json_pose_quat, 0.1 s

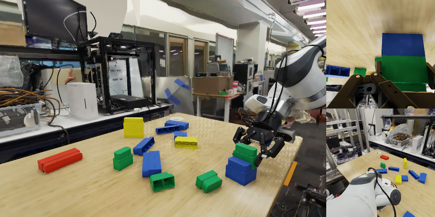R 381 22 57, 2 76 -65, -100 4 1, 64. Camera 132 517 324, 78 -58 -21, -60 -80 -1
{"arm": {"position": [0.381, 0.022, 0.057], "rotation": [0.297, -0.629, 0.656, 0.293], "gripper": 0.064}}

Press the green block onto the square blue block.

{"arm": {"position": [0.384, 0.022, 0.050], "rotation": [0.299, -0.628, 0.660, 0.284], "gripper": 0.030}}
